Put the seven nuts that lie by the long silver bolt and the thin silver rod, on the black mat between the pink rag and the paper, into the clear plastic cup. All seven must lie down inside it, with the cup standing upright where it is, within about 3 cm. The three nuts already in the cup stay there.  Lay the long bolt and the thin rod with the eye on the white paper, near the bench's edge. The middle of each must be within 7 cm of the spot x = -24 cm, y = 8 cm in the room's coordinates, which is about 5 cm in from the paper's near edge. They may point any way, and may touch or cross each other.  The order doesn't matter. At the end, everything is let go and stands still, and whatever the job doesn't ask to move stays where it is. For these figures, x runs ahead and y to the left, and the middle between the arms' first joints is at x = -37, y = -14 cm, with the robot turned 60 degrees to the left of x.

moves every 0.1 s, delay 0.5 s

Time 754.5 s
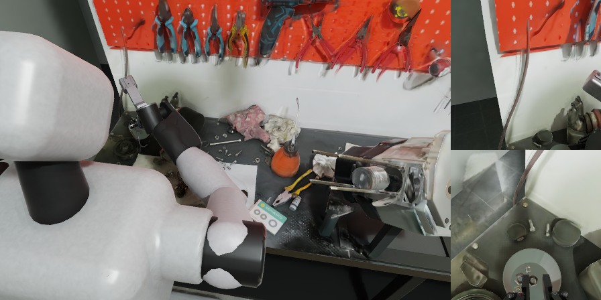C546 R423671448461564566586499552014e501643345 L387636431538527588591502460070e375662305

R560505487499507500500e540501477
R562506496498506499500e543493484
R566506509499507498500
R562505516499506499500
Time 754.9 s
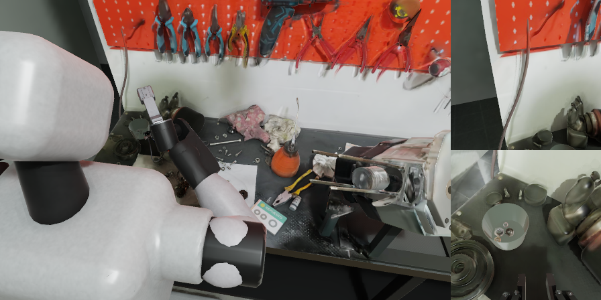C546 R442670433468564570591500541023e514653331 L387636431538527588591502460070e375662305

R561509521499506499500
R561509525499506498500
R555512527499505498500
R550512528500505499500
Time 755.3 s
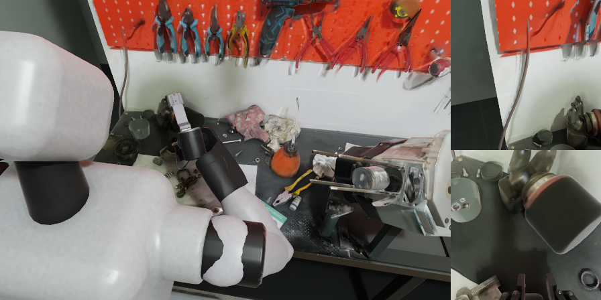C546 R465672429475566571594501533023e527654322 L387636431538527588591502460070e375662305

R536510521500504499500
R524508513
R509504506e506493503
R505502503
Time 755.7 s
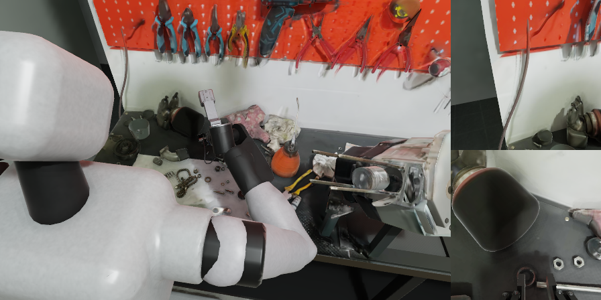C546 R487676438480567571596501527023e538649322 L387636431538527588591502460070e375662305

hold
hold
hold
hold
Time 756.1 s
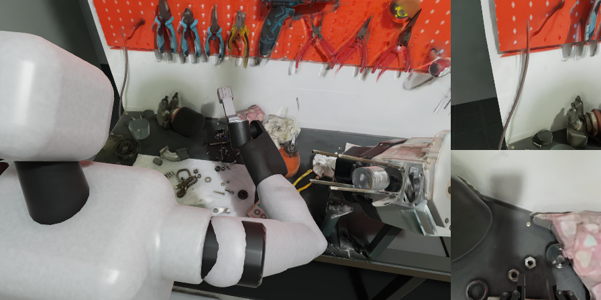C546 R499679445483567572597500523023e542645324 L387636431538527588591502460070e375662305

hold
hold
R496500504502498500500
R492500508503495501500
